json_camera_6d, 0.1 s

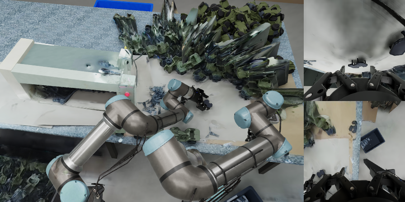R 475 160 1130, 0 55 84, -7 84 -54, 87. L 372 15 1472, 80 36 48, 5 -83 55, 88. Camera 1269, 0 -54 -84
{"right": {"position": [0.475, 0.160, 1.130], "rotation": [0.997, 0.063, -0.039, -0.075, 0.836, -0.544], "gripper": 0.087}, "left": {"position": [0.372, 0.015, 1.472], "rotation": [-0.597, 0.415, 0.686, 0.052, -0.834, 0.549], "gripper": 0.088}}

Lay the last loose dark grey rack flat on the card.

{"right": {"position": [0.475, 0.160, 1.130], "rotation": [0.997, 0.064, -0.039, -0.075, 0.836, -0.543], "gripper": 0.088}, "left": {"position": [0.339, -0.001, 1.409], "rotation": [-0.610, 0.536, 0.584, -0.199, -0.816, 0.542], "gripper": 0.088}}
